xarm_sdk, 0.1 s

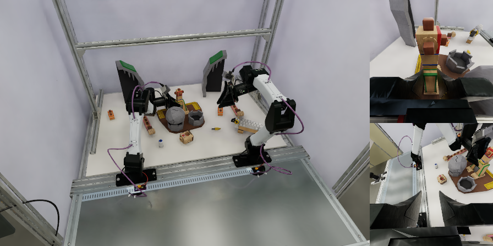R 169 -149 280, 4 95 -31, 95 -13 -29, 46. L 453 22 88, 16 -99 -2, -99 -16 3, 31. Camera -687 178 999, 72 -13 -69, -18 -98 0
right.set_servo_cartesian([168.6, -148.5, 280.4, -136.5, -65.1, 41.2])
right.set_gripper_position(462)
left.set_servo_cartesian([453.3, 22.3, 88.4, 122.0, -88.1, -22.7])
left.set_gripper_position(314)

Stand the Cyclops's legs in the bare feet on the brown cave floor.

right.set_servo_cartesian([168.7, -148.5, 280.7, -136.5, -65.0, 41.2])
right.set_gripper_position(470)
left.set_servo_cartesian([453.1, 22.3, 88.8, 121.8, -88.2, -22.6])
left.set_gripper_position(486)
